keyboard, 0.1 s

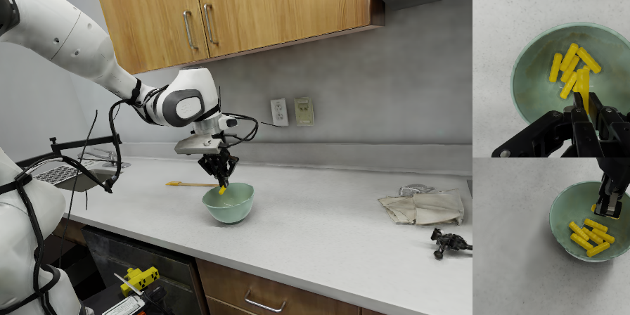R -97 335 776, 3 99 10, -90 -1 43, 12. Camera 467, -6 32 95, 99 17 0

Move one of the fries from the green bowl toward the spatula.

> x11
